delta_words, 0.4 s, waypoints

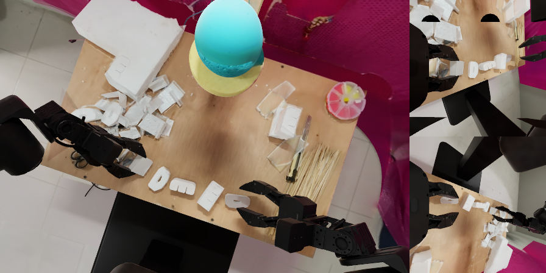R 98 651 -136, -64 76 8, 13 0 99, 48. L -195 712 -47, 42 84 -34, -53 -7 -84, 48. Camera 749, 0 100 4, 100 0 0

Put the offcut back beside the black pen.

R right 0 tipaway 0 close 1 L up 38 tipaway 0 close 9
